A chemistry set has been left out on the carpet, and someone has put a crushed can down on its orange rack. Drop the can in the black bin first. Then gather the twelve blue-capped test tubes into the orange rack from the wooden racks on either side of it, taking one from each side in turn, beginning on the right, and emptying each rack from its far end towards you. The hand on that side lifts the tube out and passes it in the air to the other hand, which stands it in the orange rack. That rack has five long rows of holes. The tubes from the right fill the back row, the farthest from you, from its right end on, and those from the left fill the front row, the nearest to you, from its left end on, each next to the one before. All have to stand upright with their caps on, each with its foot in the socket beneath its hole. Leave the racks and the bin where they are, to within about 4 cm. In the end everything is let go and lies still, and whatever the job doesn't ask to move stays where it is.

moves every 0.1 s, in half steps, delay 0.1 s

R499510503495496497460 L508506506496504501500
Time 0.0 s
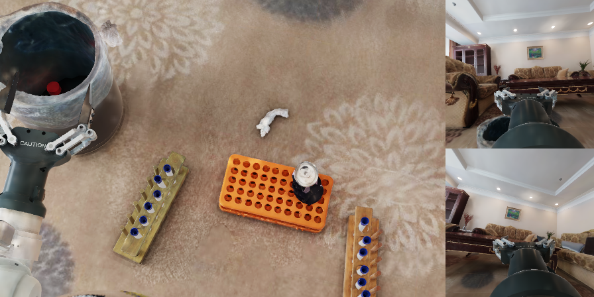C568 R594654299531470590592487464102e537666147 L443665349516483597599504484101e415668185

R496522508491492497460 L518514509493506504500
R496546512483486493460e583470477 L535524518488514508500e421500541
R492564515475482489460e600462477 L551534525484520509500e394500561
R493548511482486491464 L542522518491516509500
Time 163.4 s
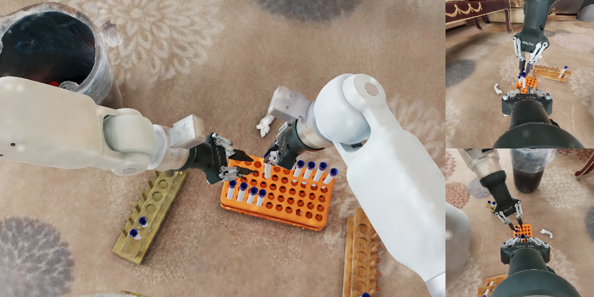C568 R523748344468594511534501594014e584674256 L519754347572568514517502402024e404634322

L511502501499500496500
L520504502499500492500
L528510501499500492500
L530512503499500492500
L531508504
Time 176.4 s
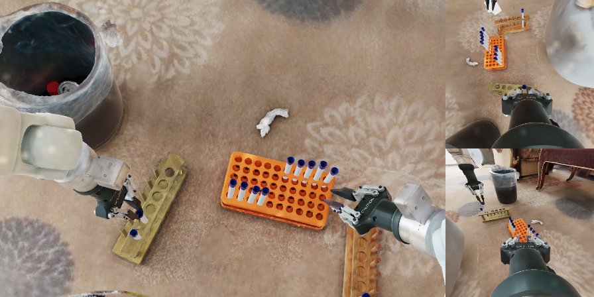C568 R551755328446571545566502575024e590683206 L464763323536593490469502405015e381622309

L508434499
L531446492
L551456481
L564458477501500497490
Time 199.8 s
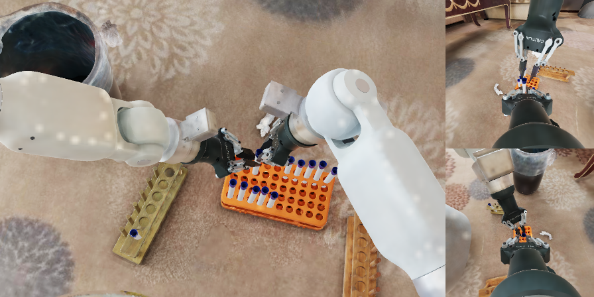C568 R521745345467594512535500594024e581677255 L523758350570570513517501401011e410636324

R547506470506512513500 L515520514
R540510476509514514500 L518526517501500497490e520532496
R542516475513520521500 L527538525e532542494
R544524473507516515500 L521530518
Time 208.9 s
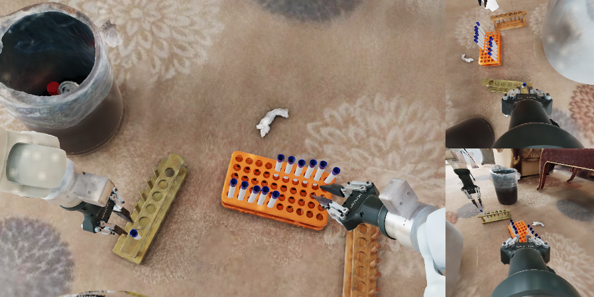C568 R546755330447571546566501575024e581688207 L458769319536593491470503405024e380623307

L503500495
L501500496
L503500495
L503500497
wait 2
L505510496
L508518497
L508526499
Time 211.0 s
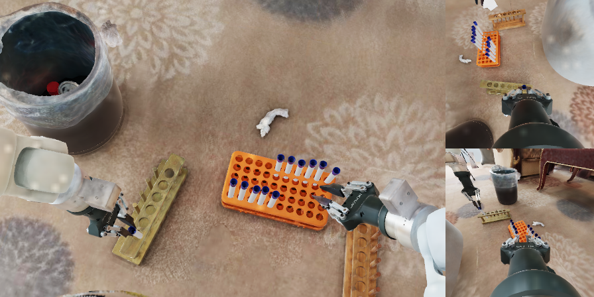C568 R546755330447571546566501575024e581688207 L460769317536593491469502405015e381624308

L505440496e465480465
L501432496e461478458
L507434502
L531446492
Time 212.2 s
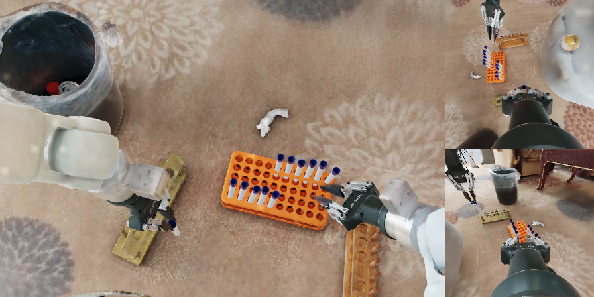C568 R546755330447571546566501575024e581688207 L483747315536593490470502405015e384621311

L542502520
L544502517
L554502522
L575498528e567504543
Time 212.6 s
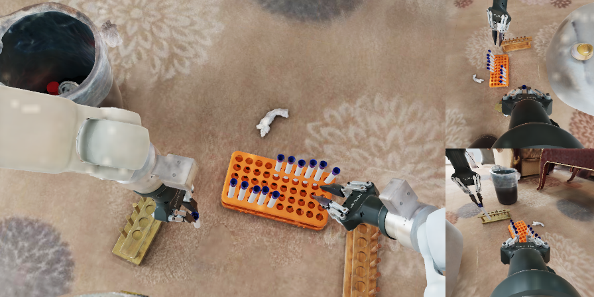C568 R546755330447571546566501575024e581688207 L494748318536593491471502404015e392625317

L543500521e549492532
L541500522501498502490
L551504525
L573500530
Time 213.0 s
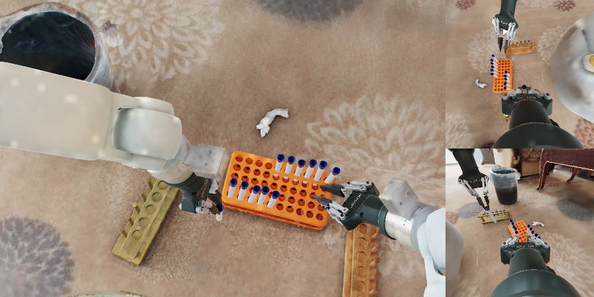C568 R546755330447571546566501575024e581688207 L505748322536593491472501404015e402625323

L543500521e550490523
R502500499 L542500520e552484523
R503500501 L553502527
L571500531
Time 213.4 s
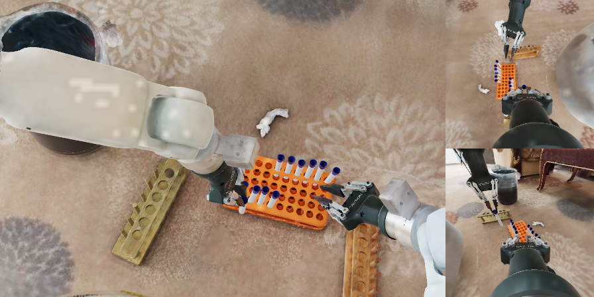C568 R546755330447571546566501575024e581688207 L514748326536593491472501404015e412625328

R503500501 L544500523
R503500503 L543502521502498499490e553484514
R508502504 L554502522e569480517
R508502506 L570498532
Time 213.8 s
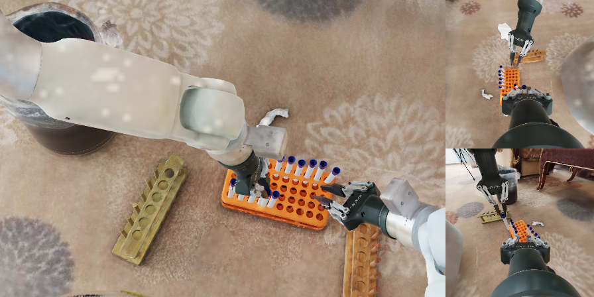C568 R547755330447571546566501575024e581688207 L527748330537593491472501404015e424625331

R505500503 L540500525
R505500503 L537502521500496500490
R505500503 L539502516e554484505
R508500504 L546498516e561478505
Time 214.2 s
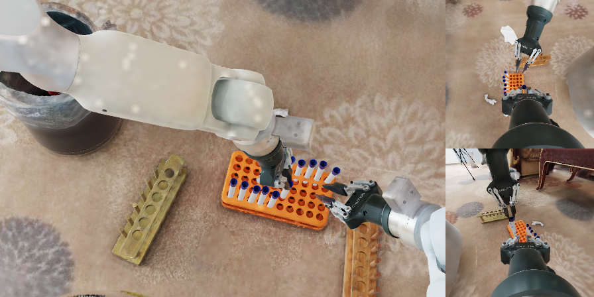C568 R548756330447571546566501575024e581688208 L536748333537593491473501404015e435624333

R505500503 L531498523
R505502503 L523502518
R503502501501502502500 L518502511
L517502507e527490499
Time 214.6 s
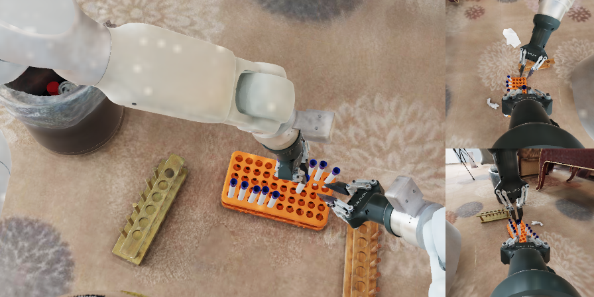C568 R549756331447571546566501575024e581688208 L543747336537593492473502404014e443621333

R500500500 L515500508e528486501
R500500500 L512500511
R501500502 L512500511
L513500508
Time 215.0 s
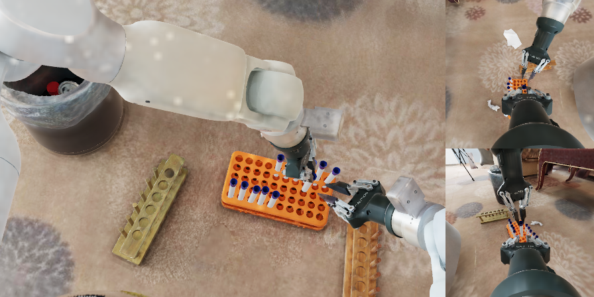C568 R549756331447571546566501575024e581688208 L546747337537593492473502404014e448620333

L510500505
L505500503
Le508492499
Le508492499
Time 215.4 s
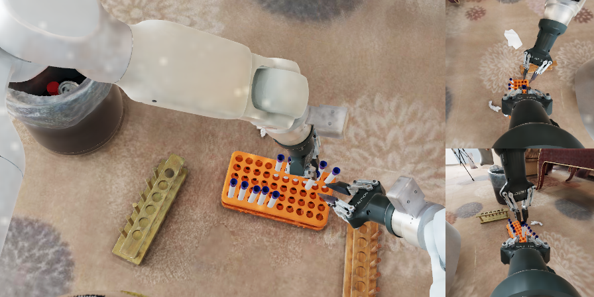C568 R549756331446571546567502575024e581688208 L548748338537593492474502404014e449620333

hold
hold
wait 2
R496502506504500501500
R491504511508500499500
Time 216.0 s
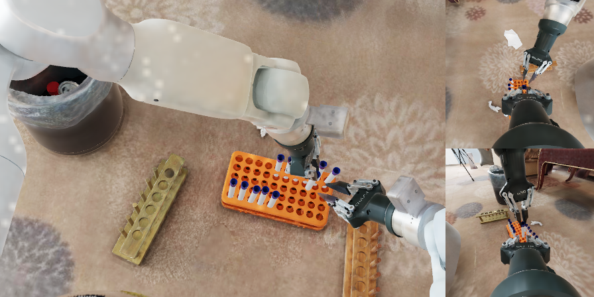C568 R549756331446570547566501575024e581688208 L548748338537593492473502404014e450619333

R484508516509500501500
R479510520511500501500
R479512518
R477512514
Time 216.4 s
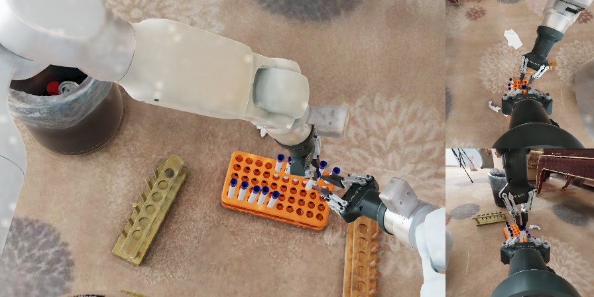C568 R547756335446567552567496575024e579689209 L548747338537593492473502404014e450619333

R487508511498498501475 Le508490499
R496502506498500501475 Le510490499
R503502501500500500484
R502502499499500498489
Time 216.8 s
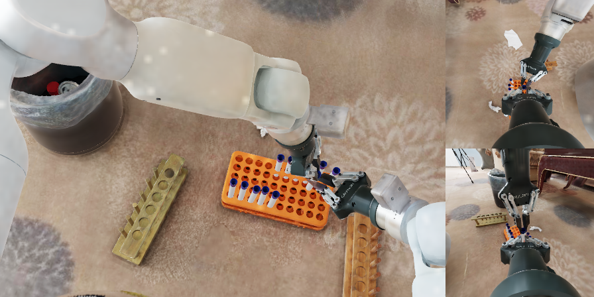C568 R543757337445566551566497575012e577690211 L548747338537593492473502404014e451618333

R502502499499500498489 L497502499500500500514
R502502499499500498489 L497500499500500500511
L497500499500500500509
L500498500
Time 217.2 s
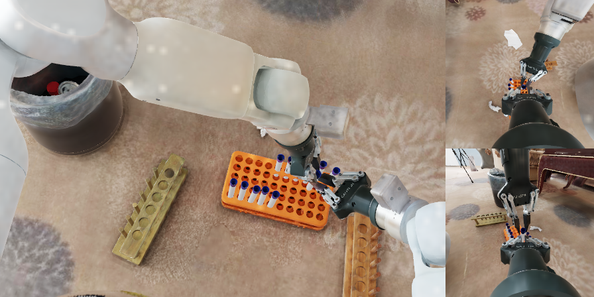C568 R544758337446567551566496575012e577690211 L548748338537593492473502404024e451618333

R497504499 L487486500
R495508497499500503490 L475476500
R491516497 L453484491499490492500
R486524496497500505490 L437498477499484484500
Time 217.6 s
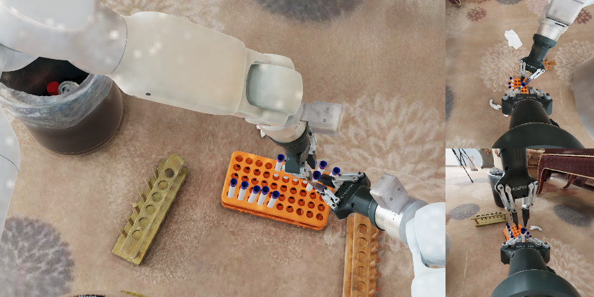C568 R543759337446567551566497575012e577690211 L544744339538592493475503403024e446616334

R484522497 L438508466495486485500
R482526496498500507490 L446512459497486484500e422512492
R477532495496500508490 L446516463497482480500e413520485
R481534494494500508490 L441524461494484483500
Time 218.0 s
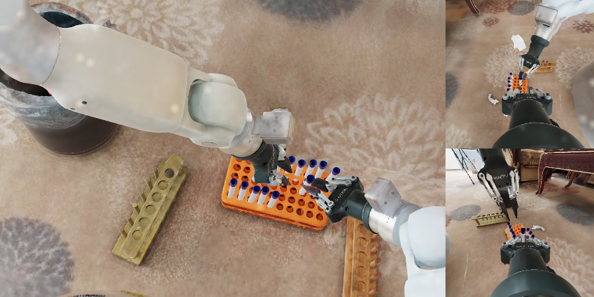C568 R540763336443565550566500575012e575691212 L533745336550586499487506401024e428618332

R480532496496498508490 L443524462496484482500
R480536496496498508490 L446520463497482480500
R479534494496500508490 L441524463497482484500
R484526495497500505490 L453518467497486486500
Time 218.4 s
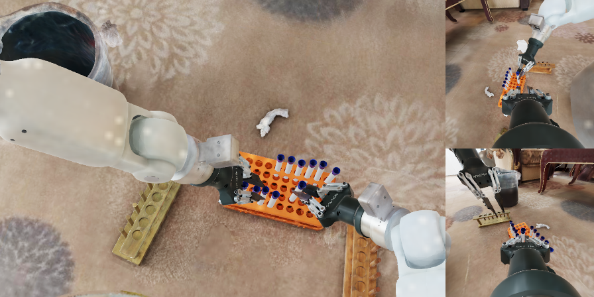C568 R537770335440564548566505575012e573692215 L521749330561579505501505400024e411623328

R489518497 L464512474497488486500
R489512499499500503490 L465514478497490491500e453524472
R492510501e508496510 L471512482499492492500e462522475
R492508501499500503490e511496509 L484504489499492492500
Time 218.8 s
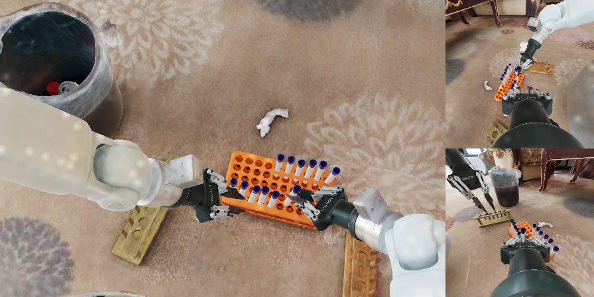C568 R534774335439563547566508575012e571692216 L514752326567573509510504401024e401628323

R497506499 L486504490498494494500
R497506499 L486506490498496494500
R498504501501498502490 L487506492501496496500
R496504499 L485508492501496496500
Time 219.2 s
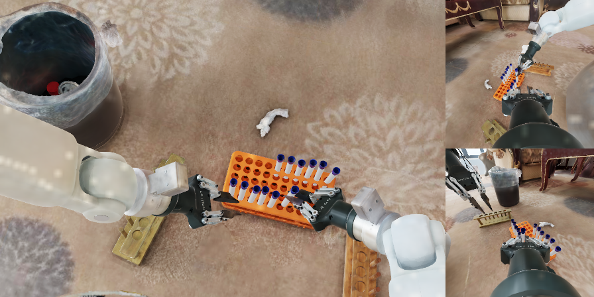C568 R534775335438563547565509575012e573692217 L511752325570570512514503401024e397630320

R496504499 L487506492499496496500
R494504500 L487506492499496498500
R496502499 L492502496
R496500501 L498502494
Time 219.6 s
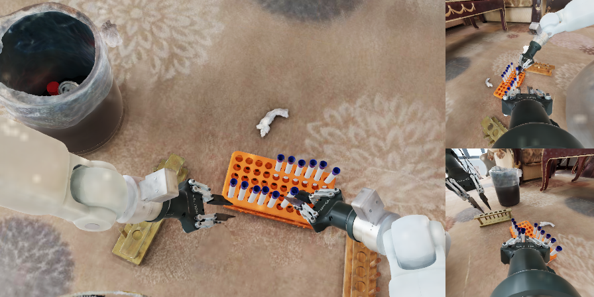C568 R534776334437563546565509576012e573692217 L509753324571569514517502401024e395631318

R496498501
R496498501
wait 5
R496506501499500503490
R494514502
R497522499
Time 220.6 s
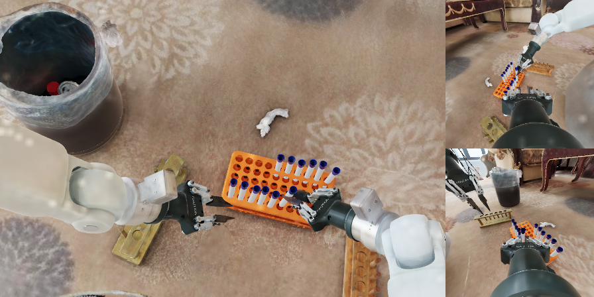C568 R533776335437562546565509576012e572692218 L508754324572569514517502401024e395631318

R499526498
R497530499498500494490
R496532499497500491490
R493530498496500489490e504498507
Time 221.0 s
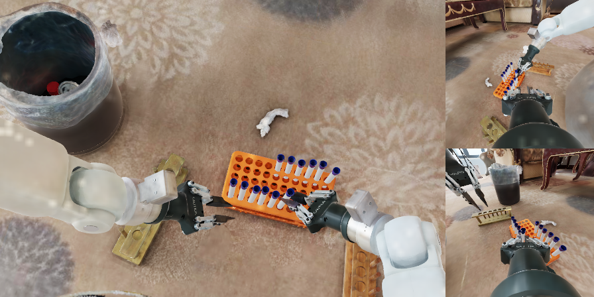C568 R532780335437563546565509576012e571692220 L508754324572569514517502401024e395631318

R496528499496500489490e509496508
R499518496497500492490
R501516497498500494490
R503518497
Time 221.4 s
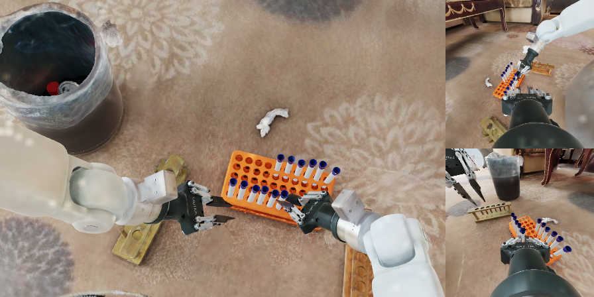C568 R531785335442568545565506575012e571692221 L508754324572569514517502401024e395631318

R501520497497500497490
R502516499
R502514499
R503516497e511496507
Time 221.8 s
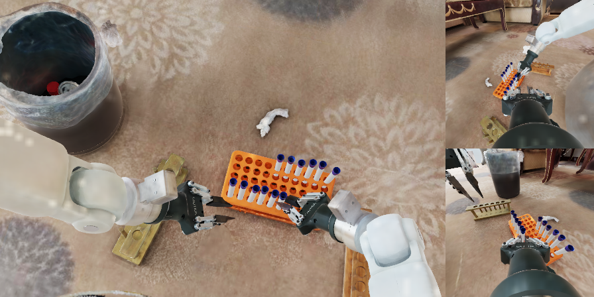C568 R531787335443569545565505575012e571692222 L508754324572569514517502401024e395631318

R503516497e513494508
R505510496
R506504498
R506502498
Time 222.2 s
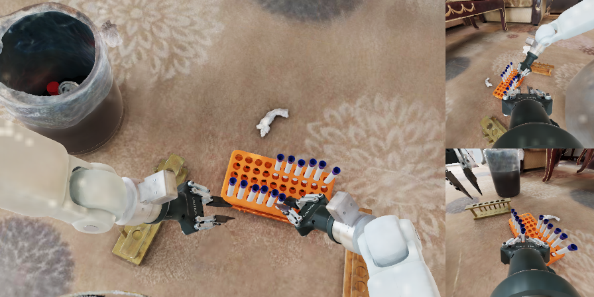C568 R530789335443569544565505575012e572692223 L508754324572569514517502401024e395631318

R506502498
R506502498
R504502499
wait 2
R502502499500500500514
R502502499500500500514
